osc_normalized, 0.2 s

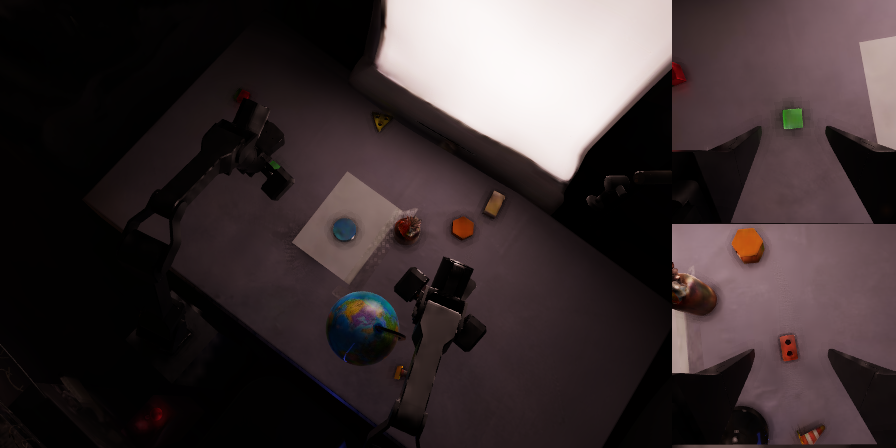R 408 -143 70, 35 0 -94, -2 -100 0, 86. L 403 338 59, 32 -4 -95, -11 -99 0, 75. Camera 118 -104 1297, 22 18 -96, 65 -76 0

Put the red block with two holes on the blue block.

[-0.005, 0.015, -0.041, -0.012, 0.026, 0.006, -1.00, 0.000, 0.000, 0.000, 0.000, 0.000, 0.000, -0.74]
